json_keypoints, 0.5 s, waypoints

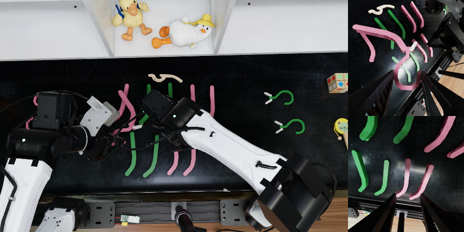R 191 -32 89, -4 2 -100, 15 -99 -3, 40. L 199 129 158, 18 -60 -78, -66 -66 36, 46. Camera 67 -9 891, 24 -2 -97, -2 -100 1
{"right": {"points": [195.8, -34.7, 209.2, 186.4, -2.4, 90.2, 195.2, -61.6, 88.5]}, "left": {"points": [177.9, 200.8, 252.0, 177.5, 106.8, 170.4, 221.0, 150.5, 146.6]}}

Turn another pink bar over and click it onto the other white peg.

{"right": {"points": [185.8, -42.1, 182.6, 180.1, -12.6, 62.6, 186.0, -72.2, 62.6]}, "left": {"points": [207.9, 212.0, 267.9, 220.2, 132.8, 178.0, 226.4, 148.4, 167.3]}}
